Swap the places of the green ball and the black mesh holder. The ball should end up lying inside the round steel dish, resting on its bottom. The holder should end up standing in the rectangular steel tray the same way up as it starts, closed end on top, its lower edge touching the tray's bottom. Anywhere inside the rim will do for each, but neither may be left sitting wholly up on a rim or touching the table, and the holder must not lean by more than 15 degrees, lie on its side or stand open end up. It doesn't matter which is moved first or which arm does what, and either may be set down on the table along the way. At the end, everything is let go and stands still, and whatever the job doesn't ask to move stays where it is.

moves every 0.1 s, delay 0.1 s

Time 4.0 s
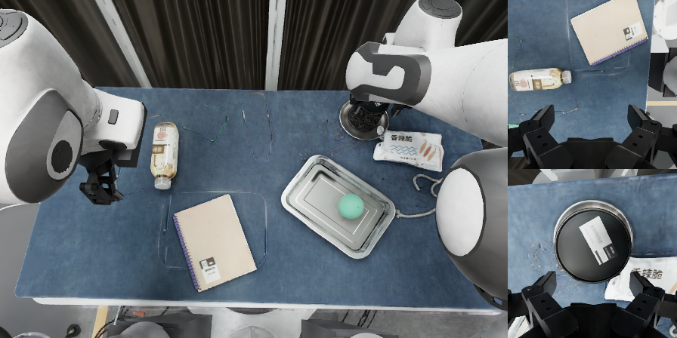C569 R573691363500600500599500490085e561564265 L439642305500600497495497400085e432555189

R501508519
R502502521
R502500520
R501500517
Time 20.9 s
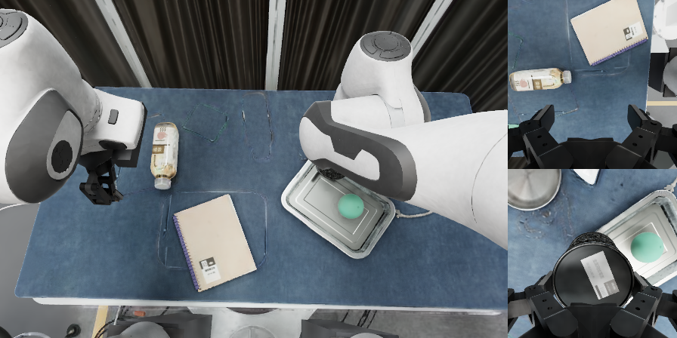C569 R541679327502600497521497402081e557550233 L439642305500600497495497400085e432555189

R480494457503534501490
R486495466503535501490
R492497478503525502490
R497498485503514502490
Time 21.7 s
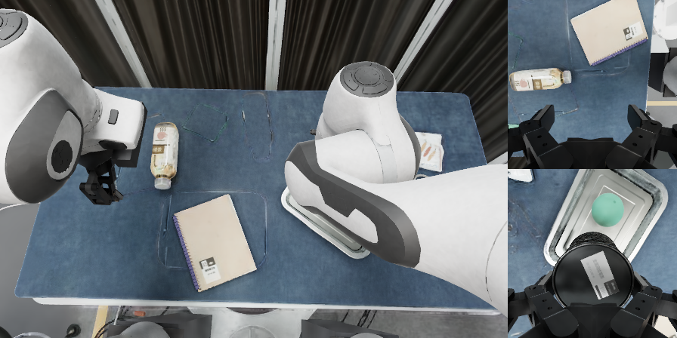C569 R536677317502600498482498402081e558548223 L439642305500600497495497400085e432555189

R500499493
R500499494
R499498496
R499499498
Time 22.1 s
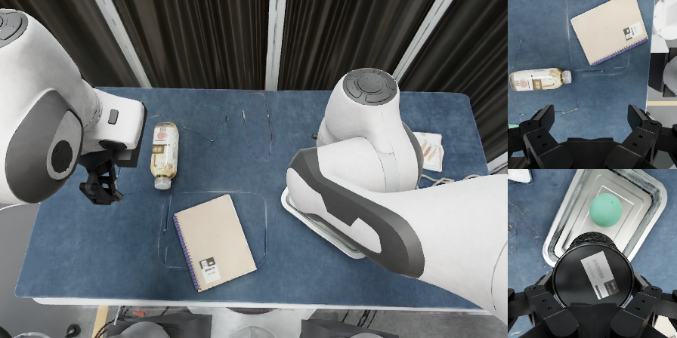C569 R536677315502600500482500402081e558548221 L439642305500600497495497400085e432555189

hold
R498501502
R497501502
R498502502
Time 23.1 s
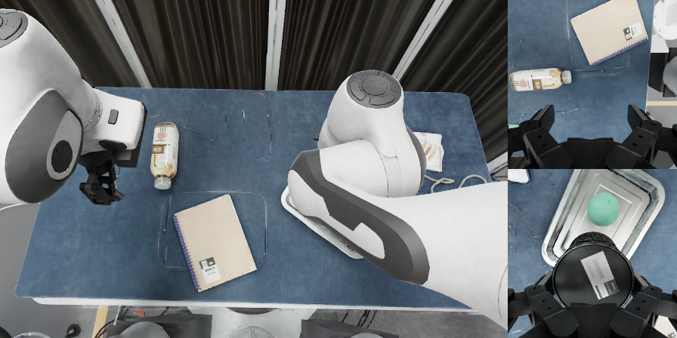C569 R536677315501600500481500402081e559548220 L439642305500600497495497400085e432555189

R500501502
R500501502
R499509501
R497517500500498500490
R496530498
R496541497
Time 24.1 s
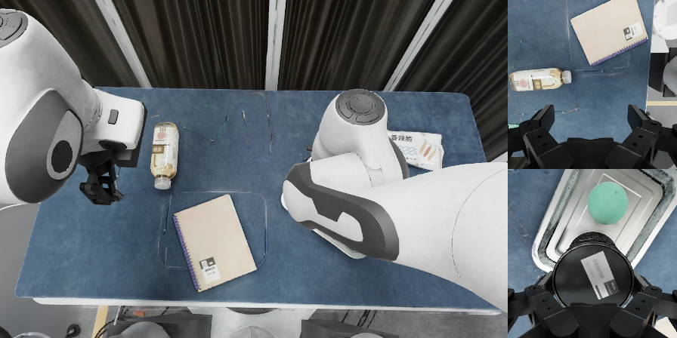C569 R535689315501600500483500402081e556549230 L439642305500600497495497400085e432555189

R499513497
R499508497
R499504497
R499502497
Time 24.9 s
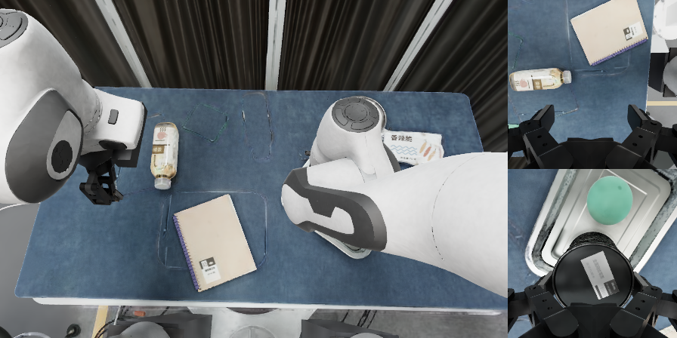C569 R535694315501600500483500402081e554550235 L439642305500600497495497400085e432555189

R500501496
R500500498
hold
hold
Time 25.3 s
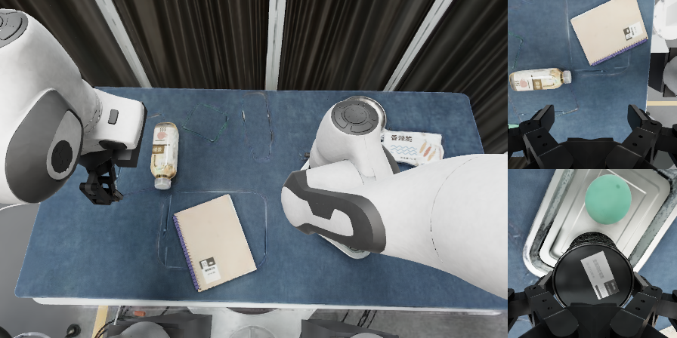C569 R534694314501600500483500401081e554550235 L439642305500600497495497400085e432555189

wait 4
R501499499
R501499499
R501499499
R501499499499500500514
R501499499
R501494499
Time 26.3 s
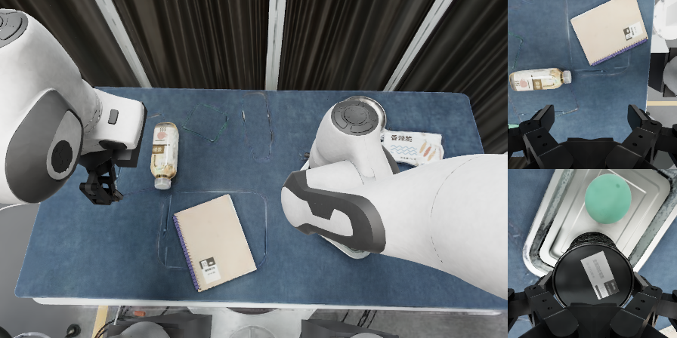C569 R534694314500600500483500401083e554550235 L439642305500600497495497400085e432555189

R501489499
R501480500
R501471500
R501466501
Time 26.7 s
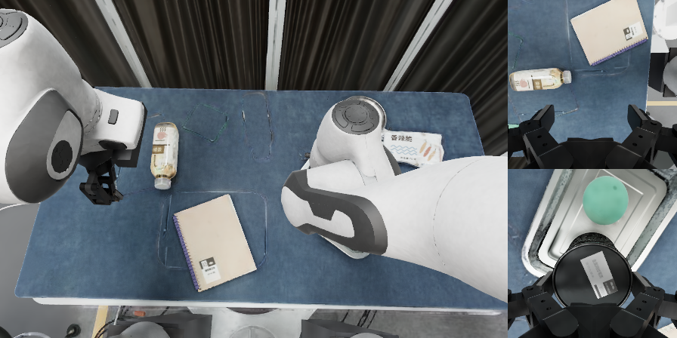C569 R535692314501600499483499402085e555549232 L439642305500600497495497400085e432555189

R501464502
R513472498501500502500
R525481494501500503500
R539493488501502504500
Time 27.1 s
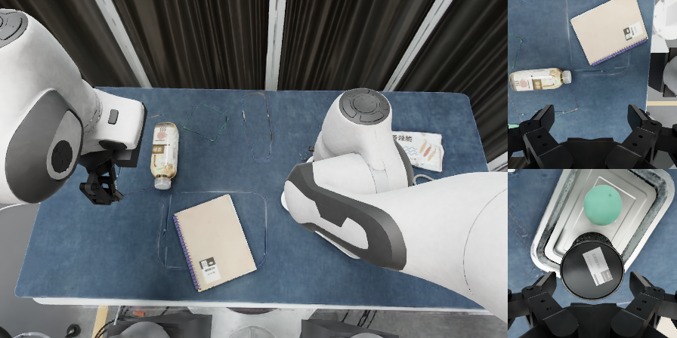C569 R536685313500600500483500402085e557548226 L439642305500600497495497400085e432555189

R550502483500503504500
R548505483501503505500
R542505486502502505500
R530502491502500505500
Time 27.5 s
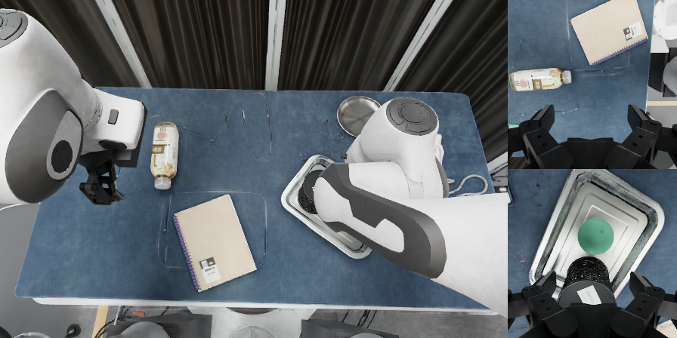C569 R549686308496600499480498402085e560548221 L439642305500600497495497400085e432555189

R521500494502498505500
R511497499502498503500
R505496502503498502500
R501495503
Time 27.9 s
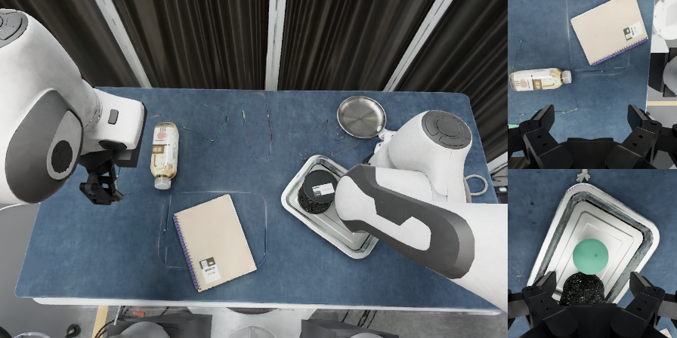C569 R556688305492600500481498402085e562548219 L439642305500600497495497400085e432555189

R500495503
R500495503
R500495504
R500496503
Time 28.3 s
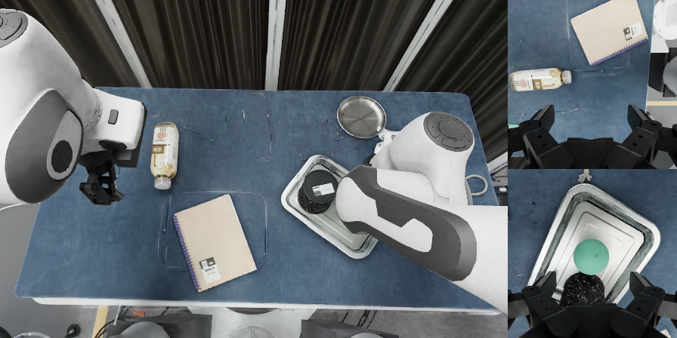C569 R556687306492600501482499402085e562548218 L439642305500600497495497400085e432555189

R500497502
hold
R498500500
R497501500
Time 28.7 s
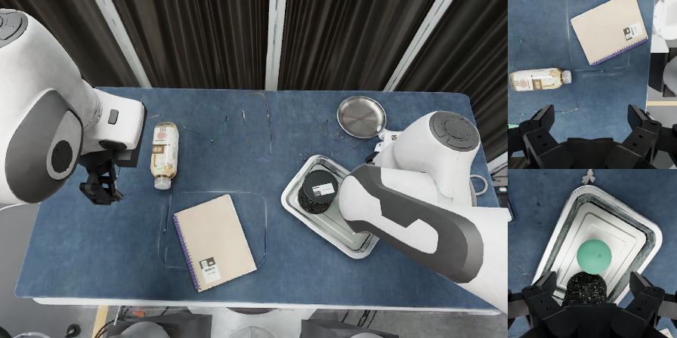C569 R557686306491600502481500402085e563548217 L439642305500600497495497400085e432555189

R498501500
hold
hold
hold
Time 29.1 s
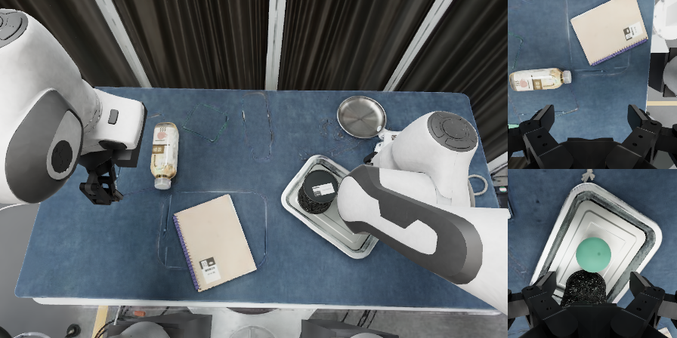C569 R556687306491600502482500402085e563548218 L439642305500600497495497400085e432555189

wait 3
R501508500
R501515500
R501523500
R501529500
R502534501
R503536502497499498500
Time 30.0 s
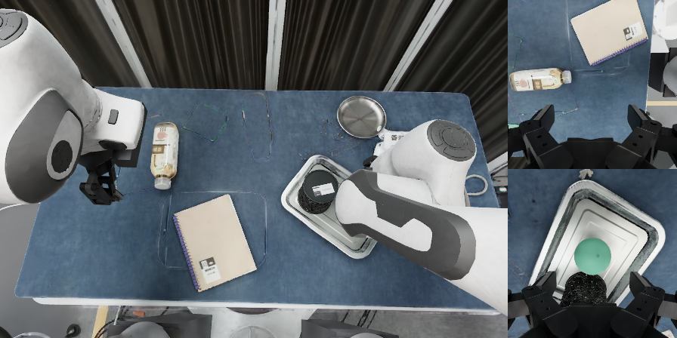C569 R555690305490599504481502402085e563548220 L439642305500600497495497400085e432555189

R503536503497499498500
R503536503497499498500
R502534505498499498500
R502532506
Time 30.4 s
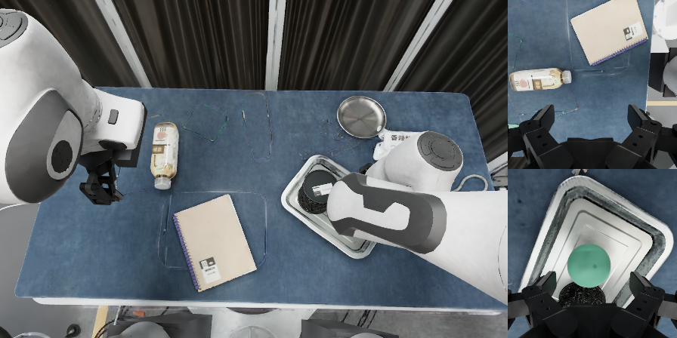C569 R556698304490599503480501402085e560549229 L439642305500600497495497400085e432555189

R502528507
R501524508498498498500
R500518509
R499513510
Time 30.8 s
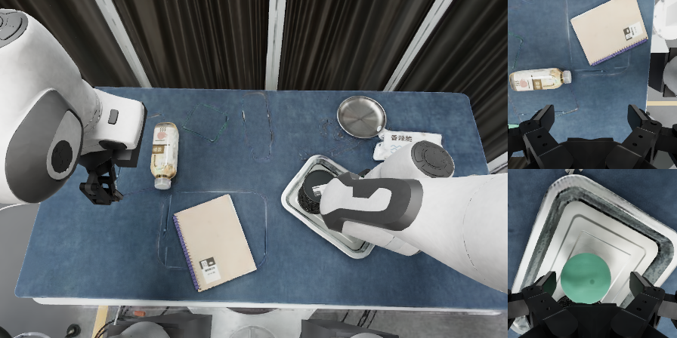C569 R557704304490600502480500402085e558550237 L439642305500600497495497400085e432555189

R498509509
R498507509
R498507508
R498507507
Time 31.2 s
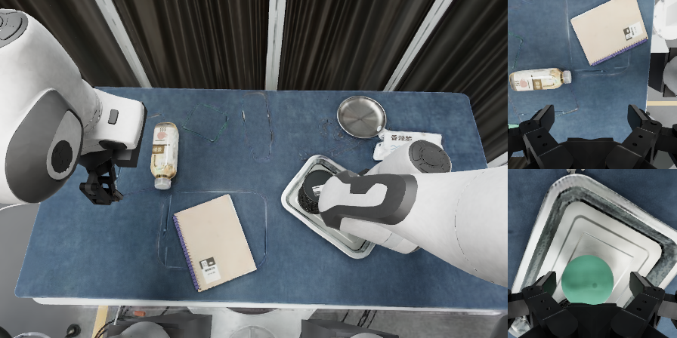C569 R557705304491600502480500402085e557551239 L439642305500600497495497400085e432555189

R498507506
R499506505
R500505503
R501502501
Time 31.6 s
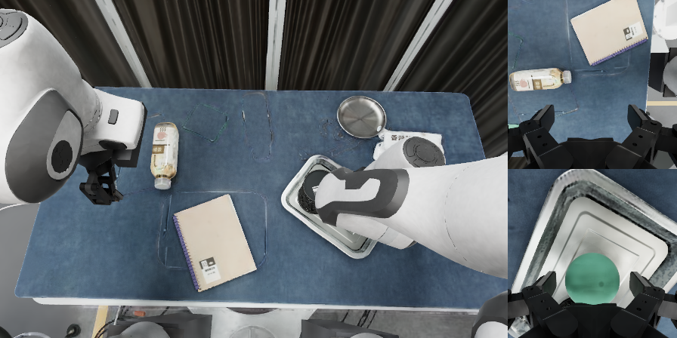C569 R556707306492600501482499402085e556552242 L439642305500600497495497400085e432555189

hold
R501498499
R501497499
R501497499
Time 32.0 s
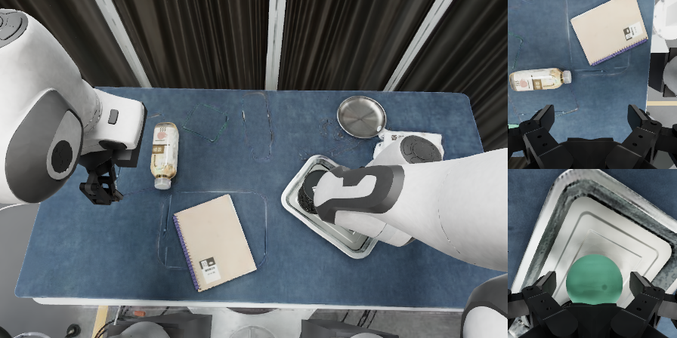C569 R556708306492600500482499402085e556552243 L439642305500600497495497400085e432555189

R501497499
R501497499
R501497499
R500497499
R500497499
R499497499
R499497499
R499497498
R499498498
R499499497
R500500496
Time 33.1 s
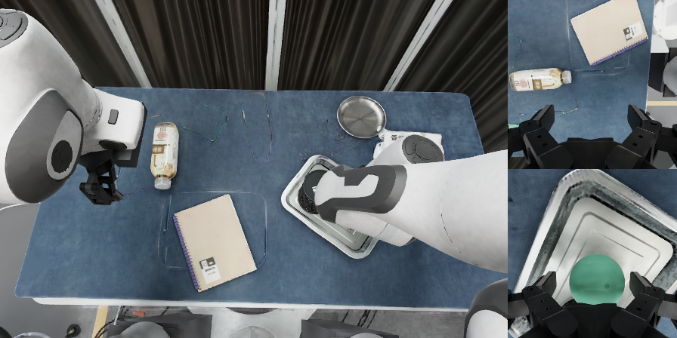C569 R556707307492600501481500402085e556552243 L439642305500600497495497400085e432555189

R500500497
R500500498
hold
hold
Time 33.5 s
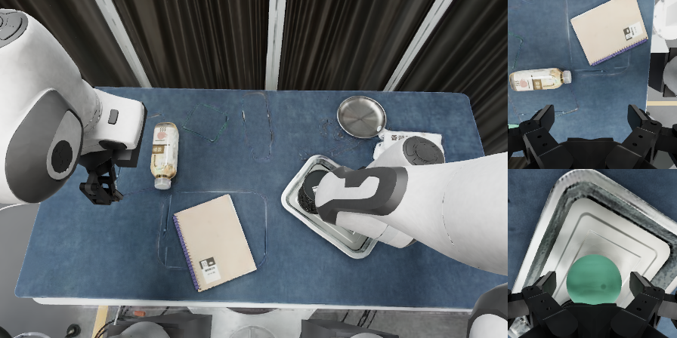C569 R556707306492600501481500402085e556552242 L439642305500600497495497400085e432555189

hold
R500500500500500500460
R500500500500500500460
R500499500500500500460
R500499500500500500460
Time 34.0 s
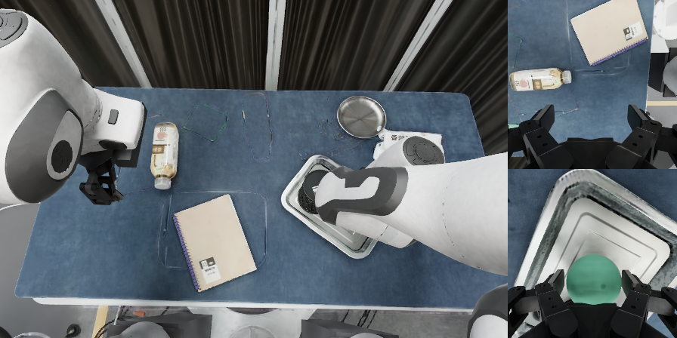C569 R556707306492600501481500402061e556552242 L439642305500600497495497400085e432555189

R500499500500500500460
R500499499500500500460
R500490499500500500460
R500481499
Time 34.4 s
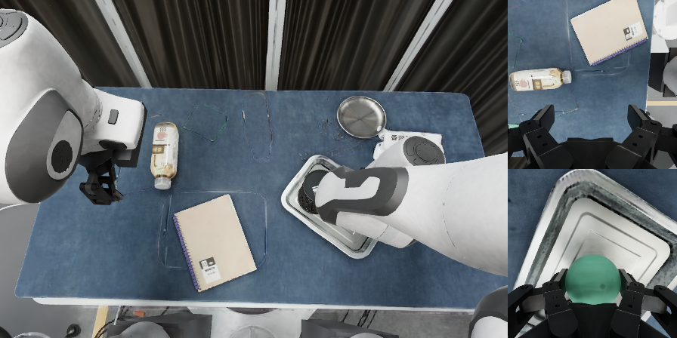C569 R556707306491600501482500402056e557551240 L439642305500600497495497400085e432555189

R501464502
R502450504
R506450524501504500490
R511454543501506499490
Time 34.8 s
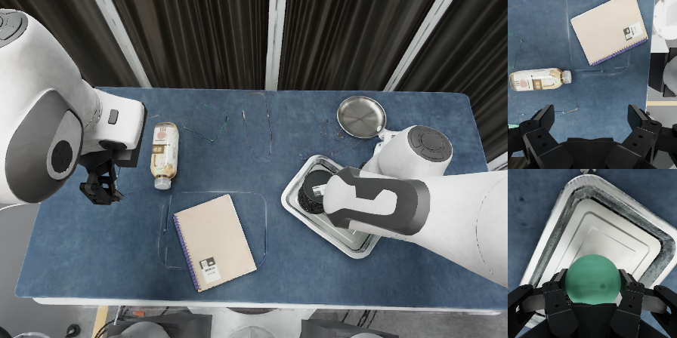C569 R556699307491600500484499401056e559550234 L439642305500600497495497400085e432555189

R515472564500507498490
R519490579499507496490
R521507587497507495490
R522520590496506494490
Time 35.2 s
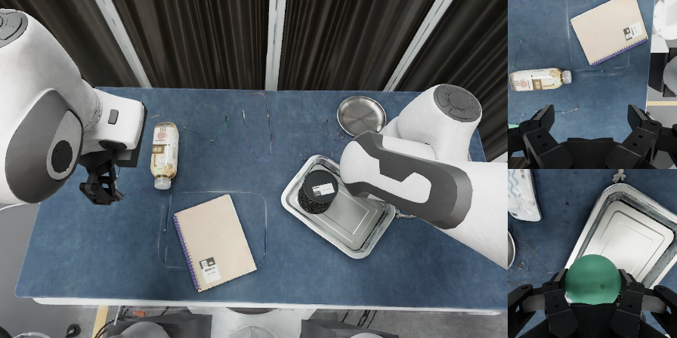C569 R560684324490599505479503402056e561550232 L439642305500600497495497400085e432555189

R522528593495506494490
R520531594495506495490
R518530595496506495490
R517529595496506496490
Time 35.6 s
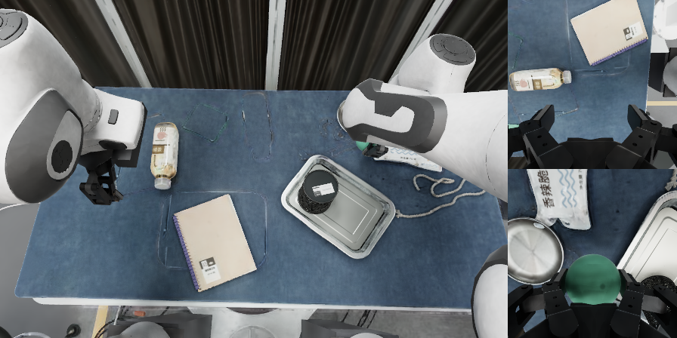C569 R568687347495600503476502403056e558556251 L439642305500600497495497400085e432555189

R512536584497506497490
R509544573497506497490
R503551552498505498490
R499553536498504498490
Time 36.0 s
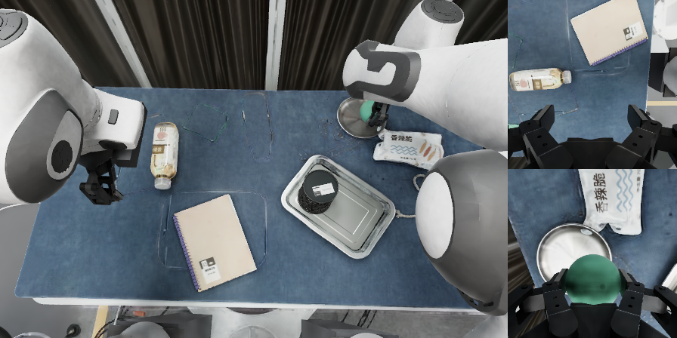C569 R573693366499600501474501404056e557565267 L439642305500600497495497400085e432555189

R495547523498503499490
R494539517499503499490
R494529515501504500490
R494523514501504500490
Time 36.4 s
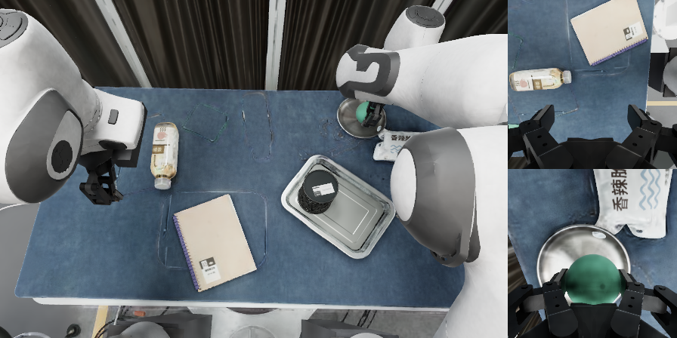C569 R573702369500600498474498403056e557572274 L439642305500600497495497400085e432555189

R495518514501504500490
R495516513501503500490
R495515513501503500490
R494516513501503500490
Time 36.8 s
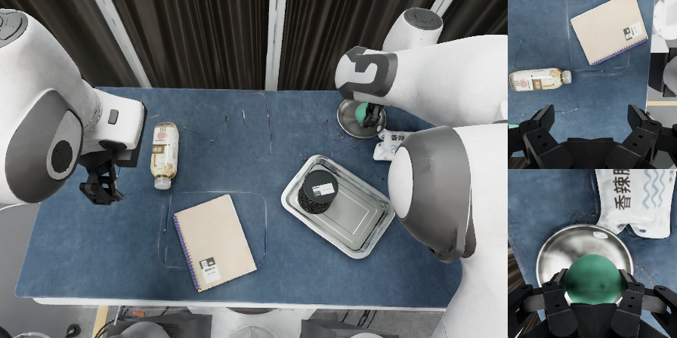C569 R573703369500600499473499404056e556573275 L439642305500600497495497400085e432555189

R494516512501503500490
R494516512501503500490
R495516511
R497514508
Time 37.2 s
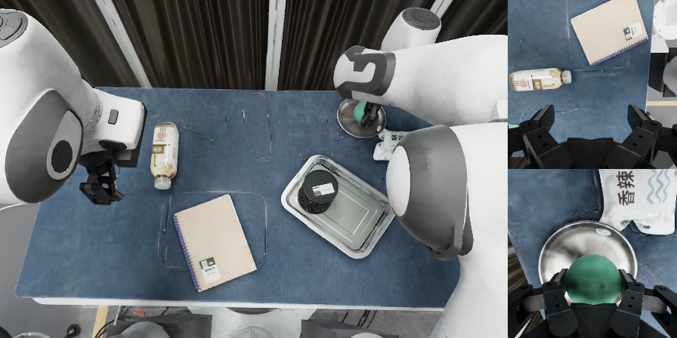C569 R572705371499600499472499404056e556574276 L439642305500600497495497400085e432555189

R499509504
R500503501
R500500500
R500500500
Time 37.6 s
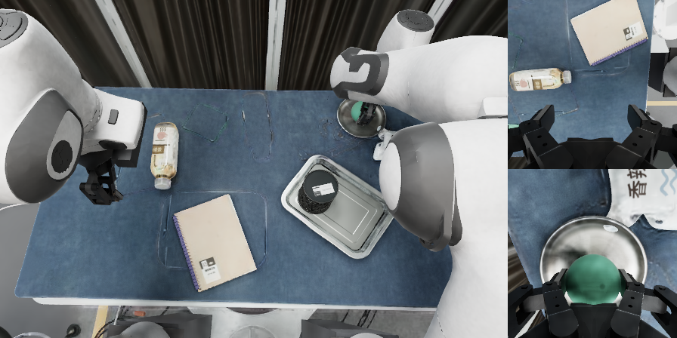C569 R572707373500600500471500404056e556576278 L439642305500600497495497400085e432555189

hold
hold
R500500498
R500500497
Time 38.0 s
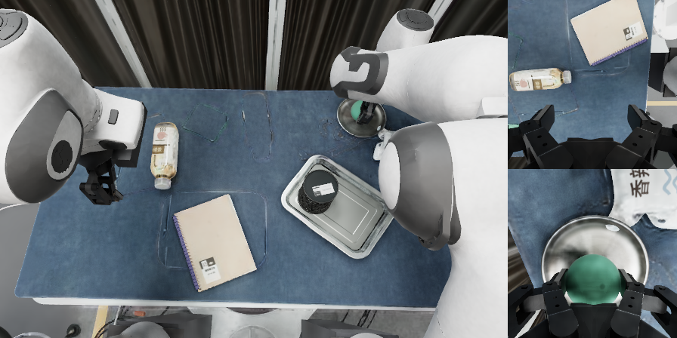C569 R572707374500600500471500404056e556576279 L439642305500600497495497400085e432555189

R500500497
R500500497500500500528
R500499497500500500528
R500499497500500500529
R500498497500500500521
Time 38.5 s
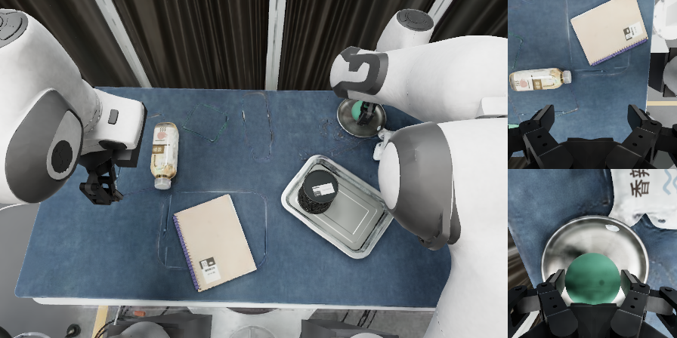C569 R572707373500600500471500404070e556576279 L439642305500600497495497400085e432555189

R500488498500500500508
R500478498
R500465498
R500454497
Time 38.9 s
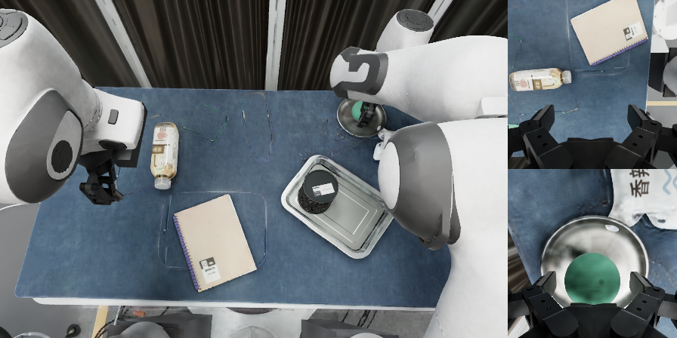C569 R572706374500600500471500404085e556575277 L439642305500600497495497400085e432555189

R498440492
R496430486499498499500
R493428478499497498500
R490430470499497497500
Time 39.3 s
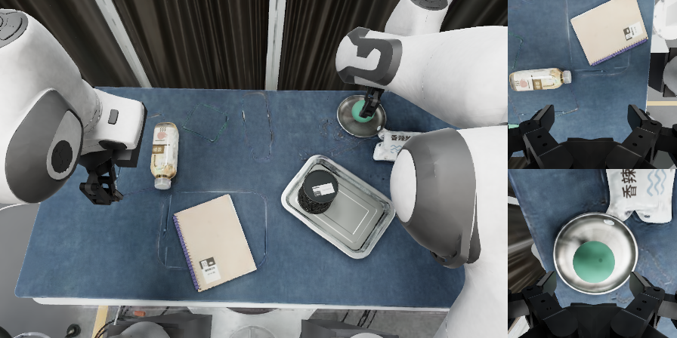C569 R570693374498600501471500404085e556570273 L439642305500600497495497400085e432555189

R490441466499497497500
R491452464498497497500
R497469470498497497500
R502483477499498497500
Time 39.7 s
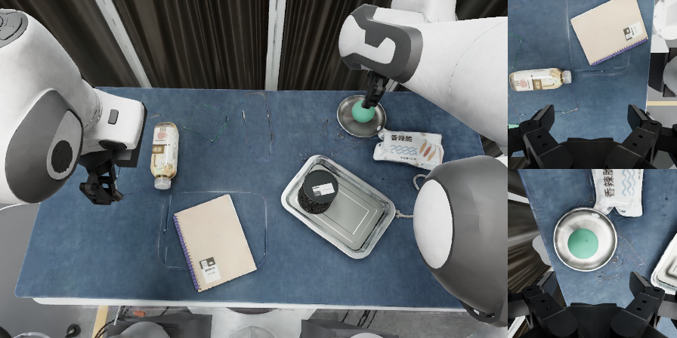C569 R565675369497600500473499404085e556562262 L439642305500600497495497400085e432555189

R505492483499499496500
R507496486499499496500
R506496488499499496500
R505495490500499496500
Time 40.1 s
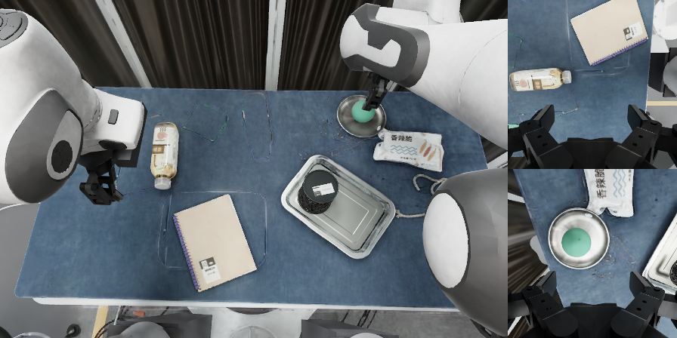C569 R566675367498600500473499404085e556560260 L439642305500600497495497400085e432555189

R503494491
R501494493
R501495496
R501497499
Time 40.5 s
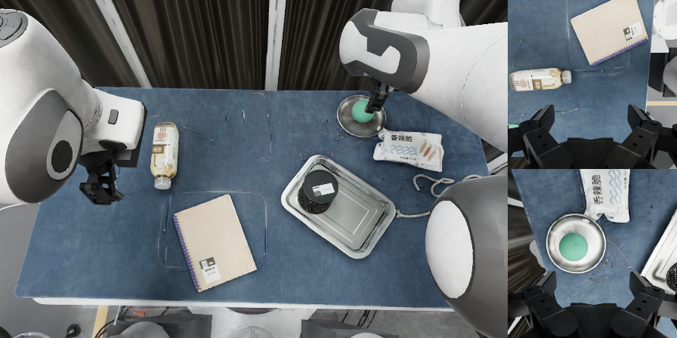C569 R566673364500600499474499404085e556559258 L439642305500600497495497400085e432555189

hold
R501502502
R500503503
R500503503
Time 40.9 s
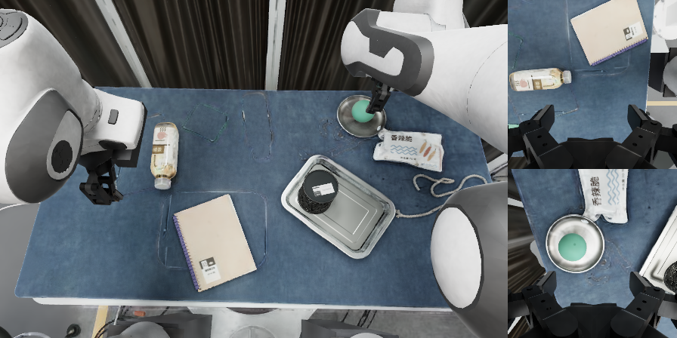C569 R567673364500600500474500404085e556558257 L439642305500600497495497400085e432555189

R500502503
R500502503
R500502502
R500502502
R500502502
R500502502
R500502502
R500502502
R500501502
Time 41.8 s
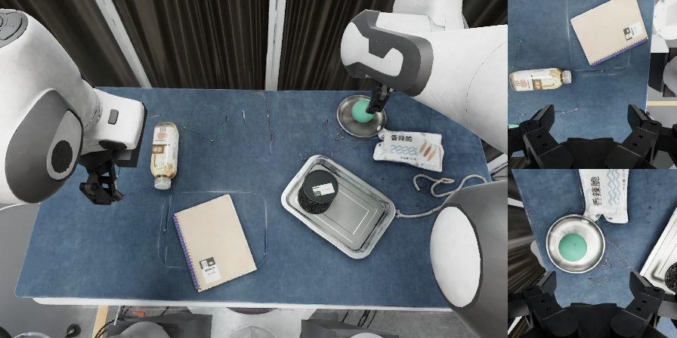C569 R567673364501600500474500404085e556558257 L439642305500600497495497400085e432555189

R500500502
R500499502
R500499502
R500499502
R500499502
hold
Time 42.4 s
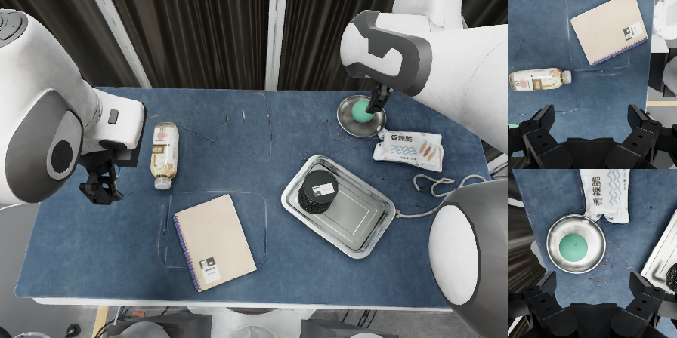C569 R567673364501600500474500404085e556558257 L439642305500600497495497400085e432555189

done
